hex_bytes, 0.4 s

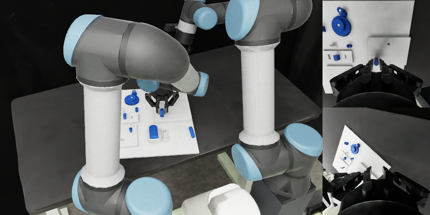R 61 846 1169, -25 94 -24, 68 34 65, 36. L 2 917 973, 0 100 0, 100 0 8, 21. Camera 974, 0 68 73, 100 0 0

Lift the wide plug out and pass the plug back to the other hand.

80080080080080080094E8118027AC8017FB800A3D
